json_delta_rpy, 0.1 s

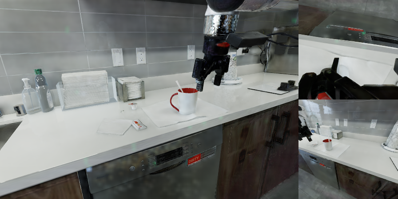R 431 6 161, 14 -1 -99, -18 98 -3, 88. Camera 39 387 293, 88 -36 -30, -39 -92 -5

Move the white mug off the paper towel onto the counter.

{"arm": {"position": {"x": 11.1, "y": -5.1, "z": 6.0}, "rotation": {"roll": 0.4, "pitch": 0.1, "yaw": -1.9}, "grip": 0.82}}
